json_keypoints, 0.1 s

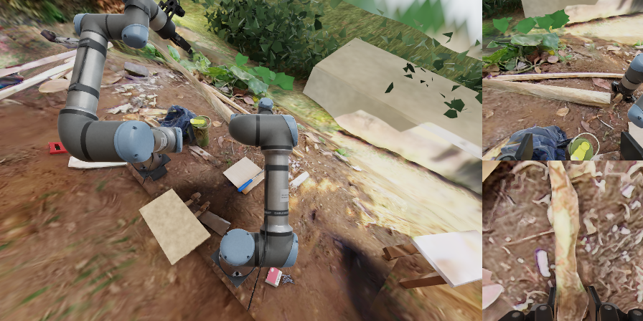R 576 98 3, -19 -4 -98, -75 -63 17, 35. L 380 391 610, 48 -1 -87, 1 -100 1, 87. Camera -111 -463 1264, 36 37 -86, 72 -70 0
{"right": {"points": [598.0, 102.9, 121.1, 596.4, 115.7, -1.3, 555.0, 80.8, 7.9]}, "left": {"points": [321.5, 391.9, 715.4, 380.0, 337.1, 611.3, 379.2, 444.4, 609.7]}}

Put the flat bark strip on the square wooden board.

{"right": {"points": [599.4, 103.0, 133.4, 584.6, 104.6, 13.9, 569.4, 91.8, 17.3]}}
